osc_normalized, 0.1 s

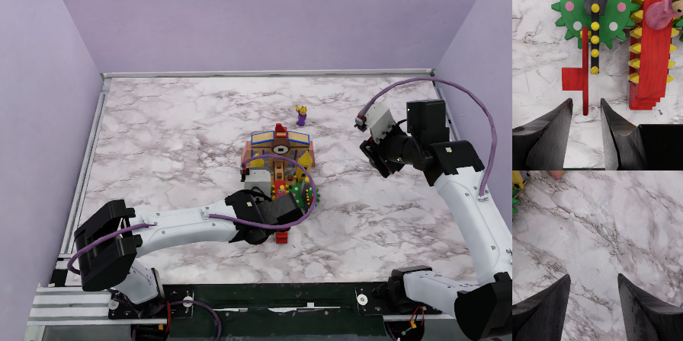R 296 -248 209, 61 30 -74, 67 -69 27, 46. L 180 49 89, 62 1 -78, 0 -100 -1, 26. Camera -166 52 944, 50 -1 -87, -1 -100 0

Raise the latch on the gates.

[0.000, 0.000, 0.000, 0.000, 0.000, 0.000, -0.06, 0.000, 0.003, 0.000, 0.000, 0.000, 0.000, 1.00]
